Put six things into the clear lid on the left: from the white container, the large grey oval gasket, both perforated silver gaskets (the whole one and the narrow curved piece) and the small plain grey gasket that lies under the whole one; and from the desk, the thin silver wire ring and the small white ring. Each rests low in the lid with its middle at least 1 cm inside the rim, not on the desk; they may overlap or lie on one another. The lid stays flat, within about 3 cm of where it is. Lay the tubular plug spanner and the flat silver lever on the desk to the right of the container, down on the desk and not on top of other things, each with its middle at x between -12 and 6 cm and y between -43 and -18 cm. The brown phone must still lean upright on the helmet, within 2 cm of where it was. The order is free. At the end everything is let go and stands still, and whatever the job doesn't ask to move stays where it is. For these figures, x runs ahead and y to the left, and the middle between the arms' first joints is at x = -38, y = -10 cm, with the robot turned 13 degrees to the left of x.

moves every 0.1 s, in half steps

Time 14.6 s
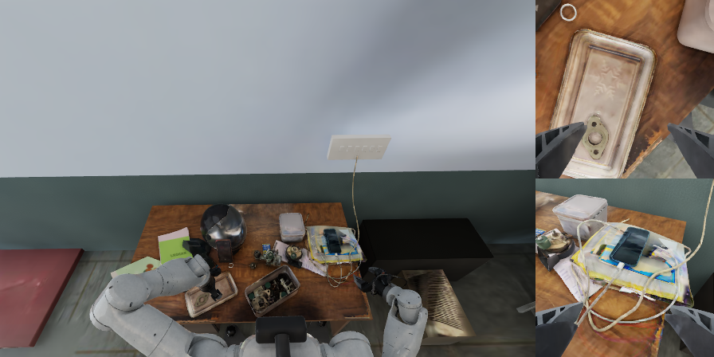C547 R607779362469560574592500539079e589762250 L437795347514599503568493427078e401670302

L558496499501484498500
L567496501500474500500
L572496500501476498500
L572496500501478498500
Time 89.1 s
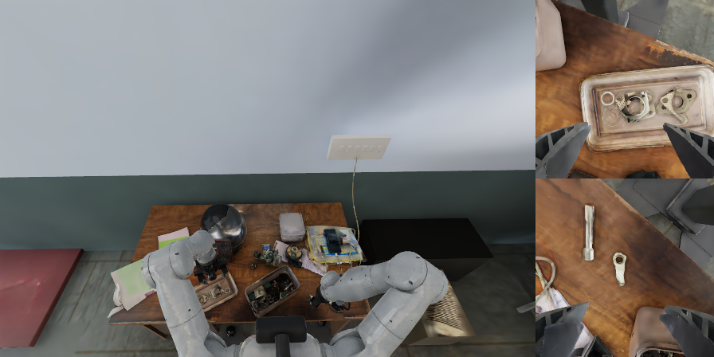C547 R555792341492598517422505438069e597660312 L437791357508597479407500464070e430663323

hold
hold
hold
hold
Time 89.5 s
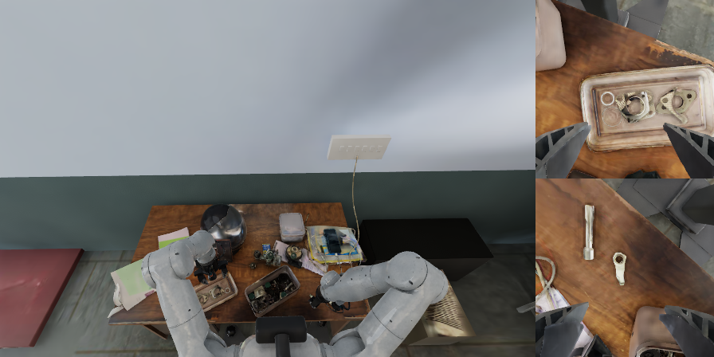C547 R555791341492598517422505438069e597660312 L437791357508597479407500464070e430663323

hold
hold
hold
hold
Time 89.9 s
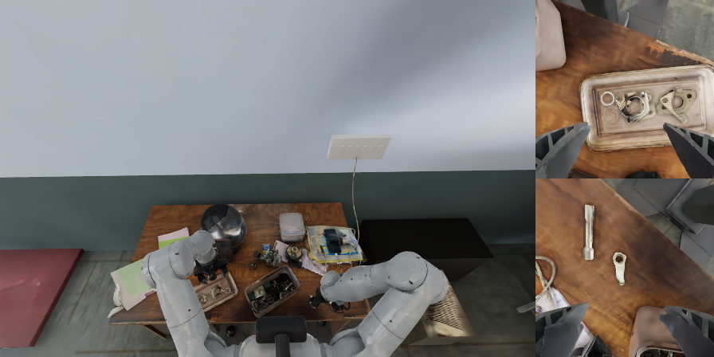C547 R555791341492598517422505438069e597660312 L437791357508597479407500464070e430663323

done
